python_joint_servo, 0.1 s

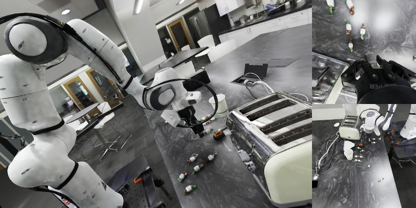R joints -9 20 14 -139 -12 160 13, 497 58 77, 3 1 -100, -2 100 1, 42. Camera 309 -533 512, 13 94 -31, 84 -27 -47
arm.servo_j([-0.157, 0.347, 0.241, -2.423, -0.208, 2.801, 0.222])
arm.gripper.move(0.042)

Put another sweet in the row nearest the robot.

arm.servo_j([-0.099, 0.426, 0.235, -2.276, -0.222, 2.700, 0.271])
